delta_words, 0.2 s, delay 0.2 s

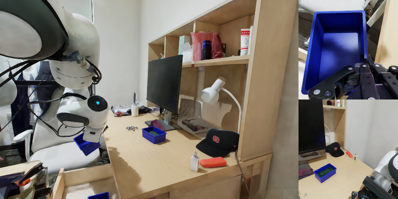R -285 336 744, -29 68 67, 71 -31 63, 4. Camera 390, 0 16 99, 100 -2 0

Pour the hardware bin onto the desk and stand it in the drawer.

R left 29 down 97 near 85 tipnear 12 cw 19 tipleft 16 close 4
